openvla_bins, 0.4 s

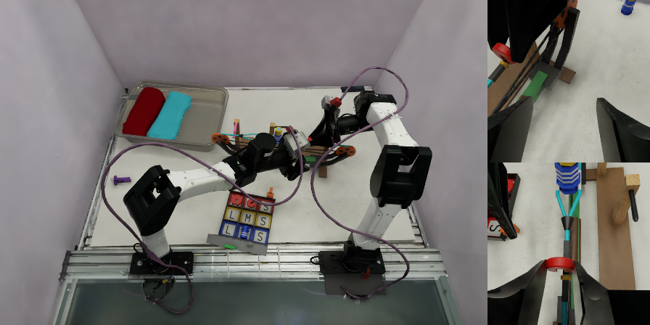R 226 -78 912, -92 13 37, 13 -80 59, 25. L 184 -10 875, 91 -18 38, 36 80 -47, 59. Camera 944, -2 -50 -86

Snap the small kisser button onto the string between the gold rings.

128 125 127 126 127 127 0 128 128 128 128 128 128 187
